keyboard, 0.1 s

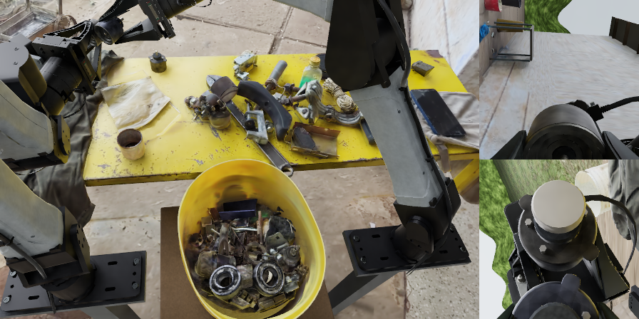R -192 354 514, -87 35 -35, 42 90 -14, 38. L -240 378 518, 23 -6 97, -9 -100 -4, 38. Camera 567, 5 82 57, 100 -6 0

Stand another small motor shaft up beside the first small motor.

R> d8 f6 w6 i4 l2 x38 L> x38
